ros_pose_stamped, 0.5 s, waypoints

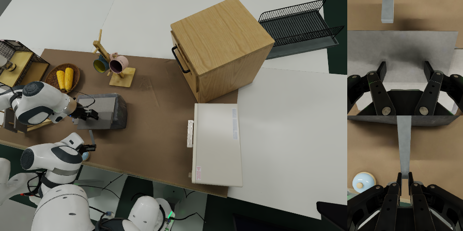R 275 -5 110, 27 4 -96, 19 -98 1, 14. L 423 47 137, 0 -1 -100, -19 98 -1, 71. Camera 255 -583 921, 30 20 -93, 20 -97 -15
right_pose: {position: {x: 0.2755, y: -0.0049, z: 0.1101}, orientation: {x: -0.986, y: -0.097, z: -0.136, w: 0.009}}
right_gripper: {position: 0.0136}
left_pose: {position: {x: 0.4229, y: 0.0466, z: 0.1366}, orientation: {x: 0.094, y: -0.996, z: 0.005, w: 0.001}}
left_gripper: {position: 0.0706}

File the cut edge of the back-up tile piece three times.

right_pose: {position: {x: 0.2804, y: 0.0759, z: 0.0931}, orientation: {x: -0.969, y: -0.087, z: -0.229, w: 0.019}}
right_gripper: {position: 0.0000}
left_pose: {position: {x: 0.4258, y: 0.0468, z: 0.1317}, orientation: {x: 0.092, y: -0.996, z: 0.000, w: 0.000}}
left_gripper: {position: 0.0704}
